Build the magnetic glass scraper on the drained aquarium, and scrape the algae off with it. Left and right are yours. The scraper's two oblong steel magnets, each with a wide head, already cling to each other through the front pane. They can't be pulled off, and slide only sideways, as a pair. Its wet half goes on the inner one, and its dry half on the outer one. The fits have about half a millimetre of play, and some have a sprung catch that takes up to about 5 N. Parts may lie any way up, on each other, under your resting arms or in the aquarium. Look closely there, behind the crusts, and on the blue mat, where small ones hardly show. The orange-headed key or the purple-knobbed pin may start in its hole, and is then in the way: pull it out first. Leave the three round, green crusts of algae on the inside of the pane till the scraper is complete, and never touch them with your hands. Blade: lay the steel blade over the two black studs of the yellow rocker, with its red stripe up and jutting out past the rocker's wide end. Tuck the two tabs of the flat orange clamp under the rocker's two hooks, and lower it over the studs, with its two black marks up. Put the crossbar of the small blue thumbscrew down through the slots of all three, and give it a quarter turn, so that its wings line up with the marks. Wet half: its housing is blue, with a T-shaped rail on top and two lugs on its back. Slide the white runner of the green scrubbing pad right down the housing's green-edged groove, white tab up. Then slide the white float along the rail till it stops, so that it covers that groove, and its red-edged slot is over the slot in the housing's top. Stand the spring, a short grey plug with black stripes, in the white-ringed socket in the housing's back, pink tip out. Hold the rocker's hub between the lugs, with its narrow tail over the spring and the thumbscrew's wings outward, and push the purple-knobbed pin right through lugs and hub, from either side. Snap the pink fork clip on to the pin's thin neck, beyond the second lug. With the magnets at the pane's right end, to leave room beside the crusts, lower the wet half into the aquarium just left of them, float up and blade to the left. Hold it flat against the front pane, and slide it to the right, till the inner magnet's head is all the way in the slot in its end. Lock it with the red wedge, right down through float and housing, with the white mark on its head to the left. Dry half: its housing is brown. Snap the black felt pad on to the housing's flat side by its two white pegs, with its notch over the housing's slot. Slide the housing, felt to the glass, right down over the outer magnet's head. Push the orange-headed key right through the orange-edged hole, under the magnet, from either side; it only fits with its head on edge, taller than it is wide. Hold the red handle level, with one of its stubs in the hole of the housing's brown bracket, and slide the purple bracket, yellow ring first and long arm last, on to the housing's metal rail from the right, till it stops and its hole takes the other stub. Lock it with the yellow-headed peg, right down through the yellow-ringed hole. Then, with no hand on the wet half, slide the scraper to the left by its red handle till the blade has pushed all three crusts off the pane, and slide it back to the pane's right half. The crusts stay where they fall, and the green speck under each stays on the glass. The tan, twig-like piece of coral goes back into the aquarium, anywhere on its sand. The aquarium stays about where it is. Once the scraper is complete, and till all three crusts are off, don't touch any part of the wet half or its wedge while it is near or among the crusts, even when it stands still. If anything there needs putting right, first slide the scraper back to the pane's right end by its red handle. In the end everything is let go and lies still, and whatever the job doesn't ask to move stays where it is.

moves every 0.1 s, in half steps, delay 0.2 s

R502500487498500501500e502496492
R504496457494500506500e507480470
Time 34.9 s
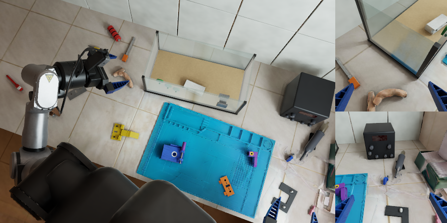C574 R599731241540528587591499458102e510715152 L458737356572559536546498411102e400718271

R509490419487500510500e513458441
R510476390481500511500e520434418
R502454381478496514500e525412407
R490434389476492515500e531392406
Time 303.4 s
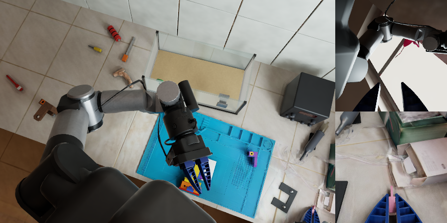C574 R627765236543553573586500449008e555697141 L525702254538497408582548532028e434709310

L478490560521470450500e436514469
L473494559525470452500e437512466
L470498558530470453500e436508464
L466502556533468459500e438504463
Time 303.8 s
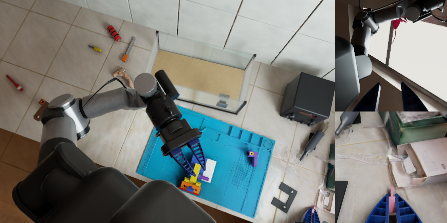C574 R627765236543553573586500449008e555697141 L521700266555493417584506554028e422712304

L465504554535470462500e438500463
L461506552539472464500e440496464
L459508548542474469500e442492463
L457510545543474474500e444488462
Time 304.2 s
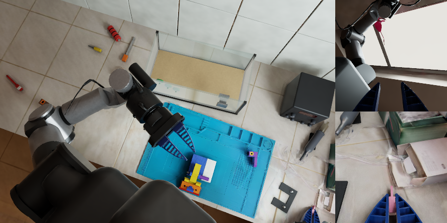C574 R627765236543553573586500449008e555697141 L514700277569495428566465567028e409712296

L457510541544476476500e447486462
L456512536545480477500e451484462
L457512533545482482500e455482464
L458512531546484486500e456478466
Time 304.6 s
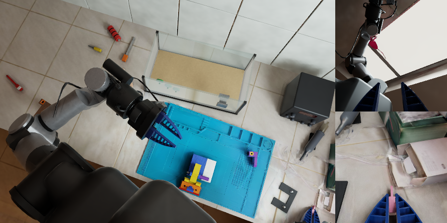C574 R627765236543553573586500449008e555697141 L505701286580501440545432558028e399710289

L457512526545486489500e459476467
L458512523545488489500e461476467
L460512520544492492500e465474470
L461512517542494496500e469474472
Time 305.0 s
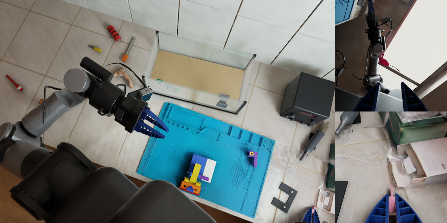C574 R627765236543553573586500449008e555697141 L496703291586511451531412535028e390705282

L463510516540494497500e472474473
L466510514537496499500e473474475
L469510510535498500500e476474477
L470510509533500501500e479476478
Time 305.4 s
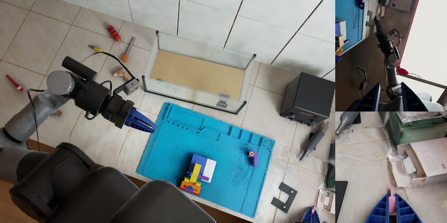C574 R627765236543553573586500449008e555697141 L489705294588522458527404508028e384700277

L472508508529500501500e481478481
L475508506526500500500e484480482
L479508504524502502500e485480483
L482506504520502502500e488482488
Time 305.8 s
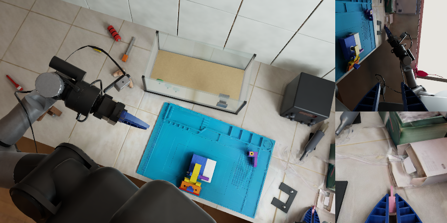C574 R627765236543553573586500449008e555697141 L483707296588530464527405486028e380696273

L486504504517500501500e491486489
L488504503513500502500e492490491
L491504501508500502500e494492494
L494502501e498496497
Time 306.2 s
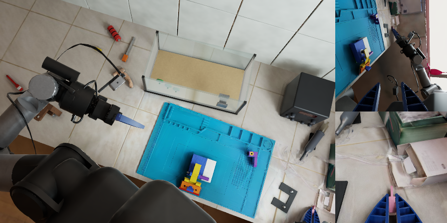C574 R627765236543553573586500449008e555697141 L480708296588535467527407474028e378693271

Le500498500
hold
hold
hold
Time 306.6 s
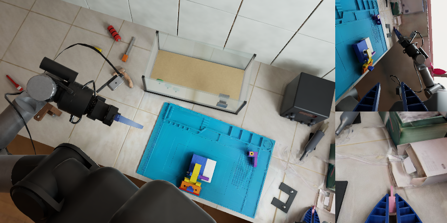C574 R627765236543553573586500449009e555697141 L480708296587536468528408472028e378693267

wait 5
L495534484e500508477
L486600443e503522421
L486636396e511526376
L494600398e514516393
L501538448e509506450
L503506489
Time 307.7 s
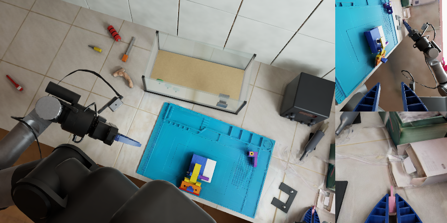C574 R627765236543553573586500449009e555697141 L477730281587537468528409471028e379696254

hold
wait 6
R499468498
R499432498
R505400504
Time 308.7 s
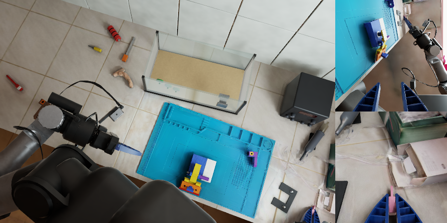C574 R626765235542555572586502448009e554696139 L477730279587536468528408472028e380696250

R506392506
R505432504
R505472504
R502492503
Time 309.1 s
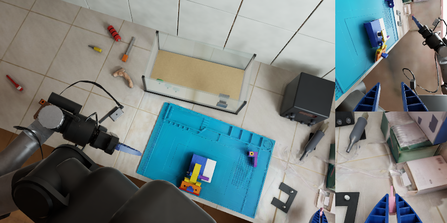C574 R626748235543554572586501449009e553692136 L477730279587536468528408472028e380696250

R503492505
R503490505
R503490505
R503490505
R503490505
R503490505
R503494505
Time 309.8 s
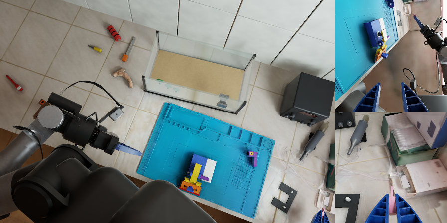C574 R626748235543555572586501449009e553691136 L477730279587536468528408472028e380696250

R502496503
R501496502
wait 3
R497500507503500501492e501502502
R488504519504500507492e504508507
R475512536507498515492e509516515
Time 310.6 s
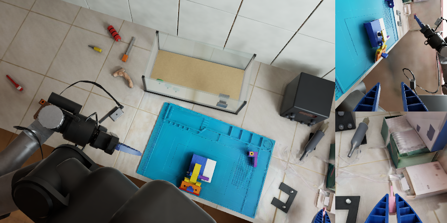C574 R627747235543554573586501449009e554692136 L477730279587536468528408472028e380696250

R463512558511496522492e515522524
R448516576512494528492e520528532
R434514595514492531492e525534541
R418510607515490536492e528536549
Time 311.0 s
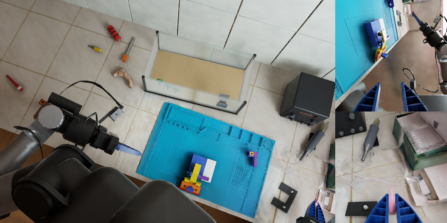C574 R619750246533554577585517451009e557695141 L477730279587536468528408472028e380696250

R399504618513486541492e531538558
R383496628513482544492e536536570
R367486631510476543492e539534579
R350480627504472545492e540528588
